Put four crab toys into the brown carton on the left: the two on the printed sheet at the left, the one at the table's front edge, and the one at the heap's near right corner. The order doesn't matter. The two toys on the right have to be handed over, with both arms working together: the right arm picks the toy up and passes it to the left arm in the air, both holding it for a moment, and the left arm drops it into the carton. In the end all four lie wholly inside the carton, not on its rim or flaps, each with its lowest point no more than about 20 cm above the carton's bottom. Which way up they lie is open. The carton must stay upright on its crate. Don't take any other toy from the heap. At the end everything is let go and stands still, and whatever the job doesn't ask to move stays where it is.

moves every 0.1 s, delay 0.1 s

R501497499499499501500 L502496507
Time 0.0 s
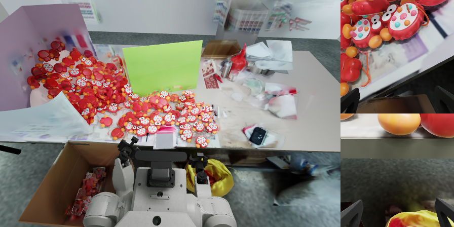C551 R562791382502538593600500498089e553777223 L440759387503563578583542463090e457786258

R501493498499498502500 L507493513501501499500
R505483495498495503500 L512481534504502499500
R507475492496492504500 L519472551505504498500
R510469492496491504500 L522464564506504498500e509499577
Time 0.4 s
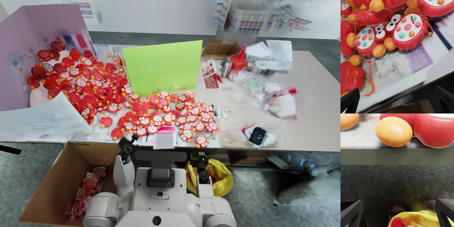C551 R564786381494540592600504504089e557777223 L443754396505561579583542463090e457786267

R509467492496491504500 L522458571507504498500e513493584
R506468494495490504500 L524455576506504498500e514487589
R506466497496490503500 L528452582506505497500e514481594
R507465500496490500500 L528447588505506498500e511474600
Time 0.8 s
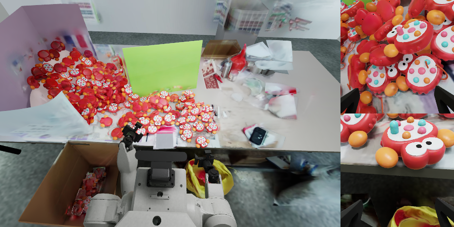C551 R567775376480546587598512516089e569777225 L448744415508556582582543463090e459784289

R506463503497490499500e551497524 L527443594504506498500e510466604
R504468505497490498500e553494525 L526439600503506498500e507457609
R504474506497491496500e550492525 L525435606502507498500e505448613
R504482506498494496500 L521431611499507498500e499437619
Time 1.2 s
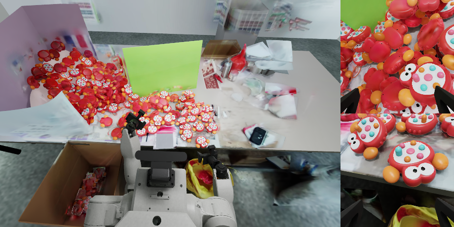C551 R570764378471551581596511527089e584775232 L453734434512554583582542461090e461778310

R500488504499496497500 L518427617497508499500e495425623
R499493503498497498500 L506424622492509500500e482410630
R499493503498497498500e546480510 L496421626487511502500e470393635
R502493503498496496500 L474427618479514506500e450382633
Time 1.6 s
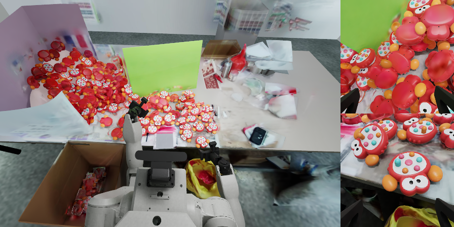C551 R570759379468552579594511531089e598771236 L458725453517556581580540455090e461768330

R503493503498496495500 L451432611472516510500e433369631
R502493504497496495500e547472516 L429444591467518515500e419370618
R501493505496496495500e551468519 L409454572462520519500e408370605
R502492506496495494500e553463523 L400464553462519520500e396380587
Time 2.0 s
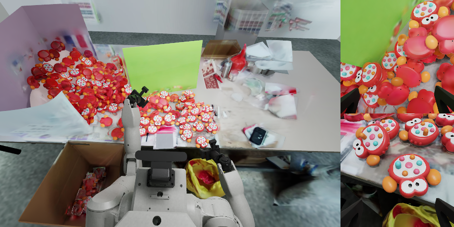C551 R571757380467556576594508534089e614762241 L455720469521566572573539443090e453755347

R503491507496495493500e550462525 L392473535462518521500e365387565
R503494507496495493500e547460526 L386483516463517522500e347393543
R503495507495495493500e544458527 L379494500464516522500e339399523
R504496507495495492500e542455529 L363510482462516526500e329401504
